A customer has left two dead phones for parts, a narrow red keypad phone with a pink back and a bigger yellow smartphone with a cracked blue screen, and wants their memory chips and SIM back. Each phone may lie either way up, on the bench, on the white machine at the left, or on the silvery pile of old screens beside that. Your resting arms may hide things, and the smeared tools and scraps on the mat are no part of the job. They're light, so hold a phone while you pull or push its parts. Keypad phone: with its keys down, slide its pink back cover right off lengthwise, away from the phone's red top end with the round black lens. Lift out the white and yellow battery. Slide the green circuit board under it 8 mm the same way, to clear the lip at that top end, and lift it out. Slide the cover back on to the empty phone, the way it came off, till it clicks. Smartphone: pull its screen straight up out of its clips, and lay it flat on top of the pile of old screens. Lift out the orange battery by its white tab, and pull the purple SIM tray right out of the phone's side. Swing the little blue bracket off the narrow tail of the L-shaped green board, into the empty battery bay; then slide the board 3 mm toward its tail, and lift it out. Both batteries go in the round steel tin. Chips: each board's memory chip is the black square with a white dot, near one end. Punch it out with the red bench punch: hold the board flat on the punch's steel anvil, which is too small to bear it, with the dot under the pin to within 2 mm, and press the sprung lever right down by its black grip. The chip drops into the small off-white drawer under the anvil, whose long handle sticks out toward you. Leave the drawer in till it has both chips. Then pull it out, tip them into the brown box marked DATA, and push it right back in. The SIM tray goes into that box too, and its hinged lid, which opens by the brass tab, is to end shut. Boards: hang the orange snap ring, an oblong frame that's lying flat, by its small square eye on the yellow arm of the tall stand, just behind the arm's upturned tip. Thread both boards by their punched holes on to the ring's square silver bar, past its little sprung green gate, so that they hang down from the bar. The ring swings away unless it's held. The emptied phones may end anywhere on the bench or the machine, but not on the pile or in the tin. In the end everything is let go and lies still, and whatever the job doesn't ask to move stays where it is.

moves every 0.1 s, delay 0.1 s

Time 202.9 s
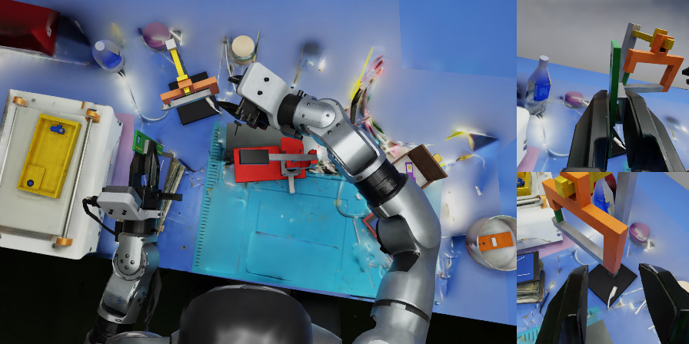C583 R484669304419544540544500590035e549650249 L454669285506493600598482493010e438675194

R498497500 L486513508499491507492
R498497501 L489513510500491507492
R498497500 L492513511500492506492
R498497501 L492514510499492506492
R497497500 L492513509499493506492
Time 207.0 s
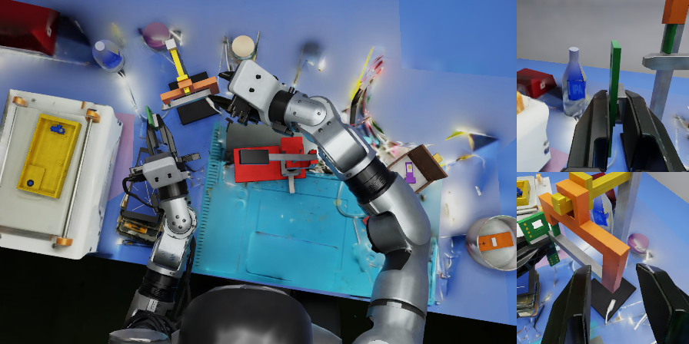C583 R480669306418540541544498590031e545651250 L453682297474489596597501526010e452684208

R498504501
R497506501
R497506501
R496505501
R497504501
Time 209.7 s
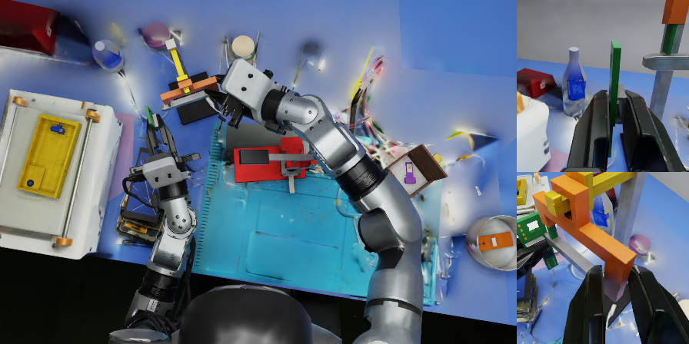C583 R478670307418539541544498590016e543651251 L453682297474489596597501526010e452684208

R501501500500500500490
R500501500500500500490
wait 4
L502500502
L504500504501500501491
L504500504
L505501504502500501491
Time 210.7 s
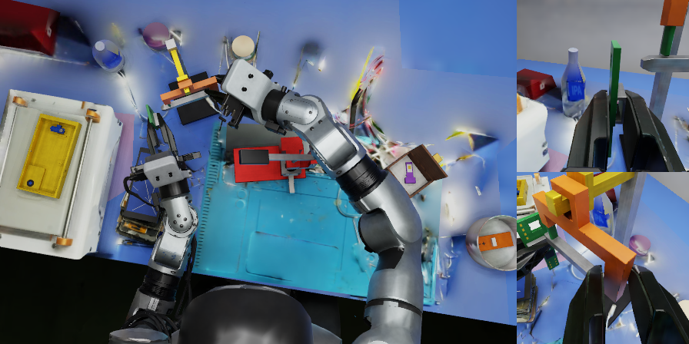C583 R478670307418539541544498590016e543651251 L454682298474489596596501526010e452684209

L506500505
L505500505
L503500503
hold
hold
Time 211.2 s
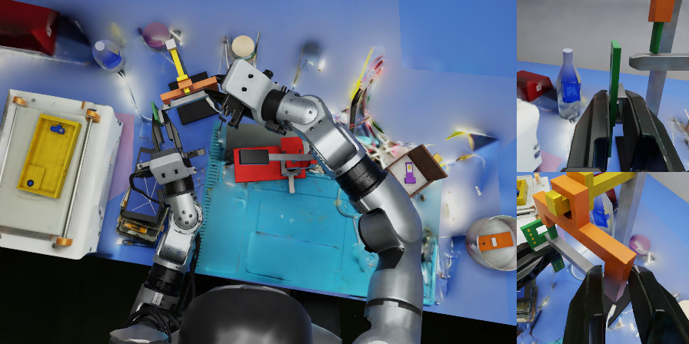C583 R478670307418539541544498590016e543651251 L455682299474487596596501527010e454684210

hold
hold
hold
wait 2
L502500501501499500491
L505500502
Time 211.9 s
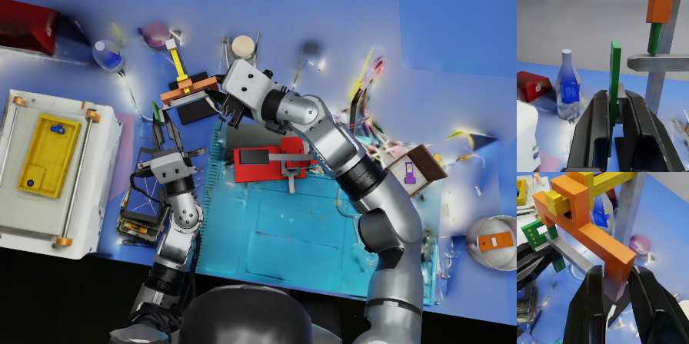C583 R478670307418539541544498590016e543651251 L455682299474487596596501527010e454684211

L505500502
L505500502
L506501502
L506501502
L507501503
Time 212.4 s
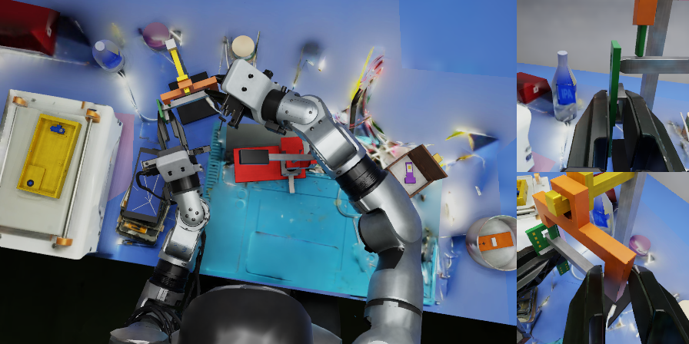C583 R478670307418539541544498590016e543651251 L458681300473486595596501527010e455684212

L507500503
L507501503
L509501503500502501491
L510501503500503501491
L509500503500503500491
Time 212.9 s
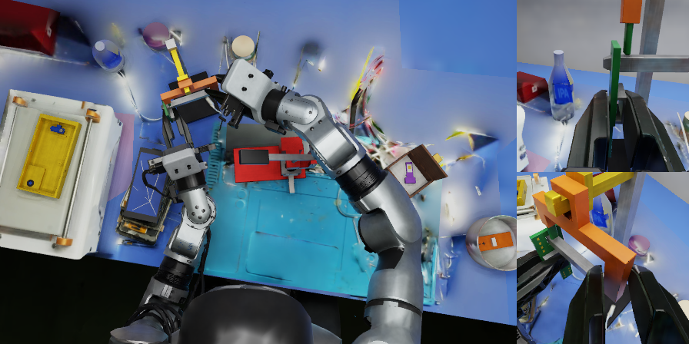C583 R478670307418539542544498590016e543651251 L460682301472486595596501528010e457684213

L509500503500503500491
L511500504500504500491
L511500504500504500492
L512500504499504500491
L513500504499504500491
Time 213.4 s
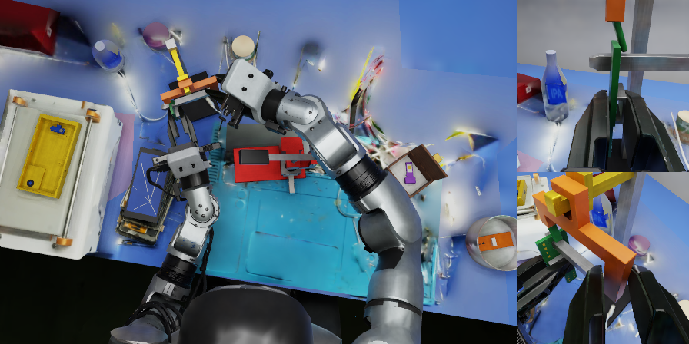C583 R478670307418539542544498590016e543651251 L462682302474486595596501527010e458684214

L512500504499504501491
L513499504500504501491
L513499505500504501491
L512499504500503500491
L511499504
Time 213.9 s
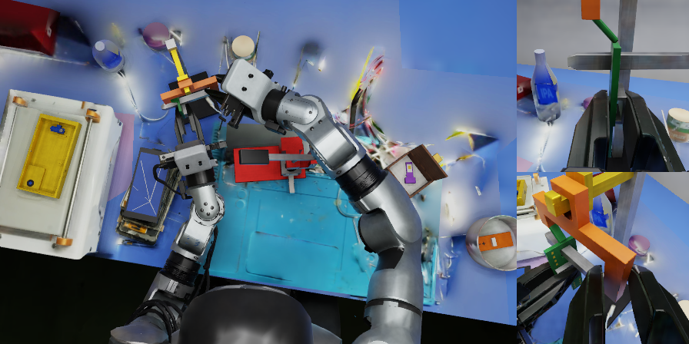C583 R478670307418539542544498590016e543651251 L466682303477486596597501524010e459684216

L511500504500502500491
L510500503
L509500503500503501491
L509500503
L510500503
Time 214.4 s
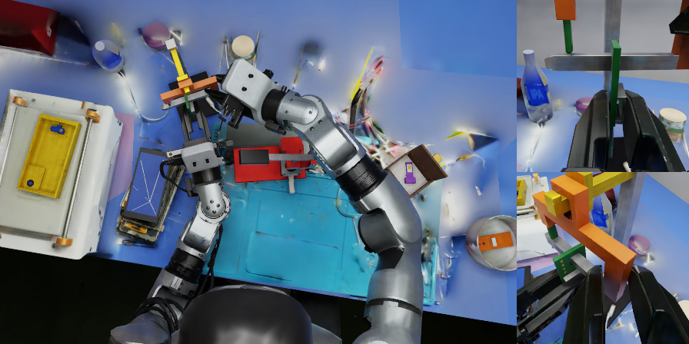C583 R478670307418539542544498590016e543651251 L469682304478486597598501522010e460684217

L510500503
L510500503500502500491
L510500503
L507500502
L505500502
